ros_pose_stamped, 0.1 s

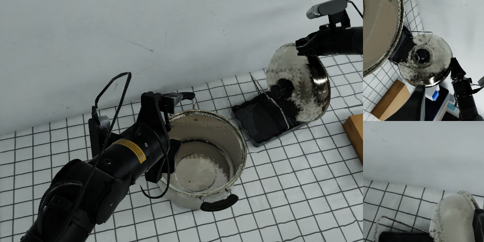R 528 -430 221, 71 21 -67, 19 -98 -10, 2. L 326 -43 347, 60 -63 -49, 50 -18 85, 80. Camera 23 37 834, 52 -16 -84, -30 -95 0
right_pose: {position: {x: 0.5282, y: -0.4305, z: 0.2213}, orientation: {x: -0.910, y: -0.069, z: -0.399, w: 0.085}}
right_gripper: {position: 0.0017}
left_pose: {position: {x: 0.3257, y: -0.0431, z: 0.3469}, orientation: {x: 0.756, y: 0.415, z: 0.128, w: 0.490}}
left_gripper: {position: 0.0797}

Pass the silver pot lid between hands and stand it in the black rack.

right_pose: {position: {x: 0.5309, y: -0.4287, z: 0.2220}, orientation: {x: -0.906, y: -0.065, z: -0.408, w: 0.087}}
right_gripper: {position: 0.0000}
left_pose: {position: {x: 0.3256, y: -0.0431, z: 0.3465}, orientation: {x: 0.756, y: 0.415, z: 0.128, w: 0.489}}
left_gripper: {position: 0.0801}
